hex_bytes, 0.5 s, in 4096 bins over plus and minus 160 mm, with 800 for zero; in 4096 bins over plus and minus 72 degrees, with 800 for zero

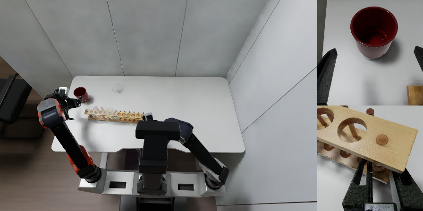R -56 997 487, -29 50 82, 94 1 33, 16. L -511 915 600, 3 49 87, 100 0 -4, 93. Camera 1041, 2 86 51, 100 -2 0

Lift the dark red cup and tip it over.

800800800800800800F167F980281E7FC7FA7FF001
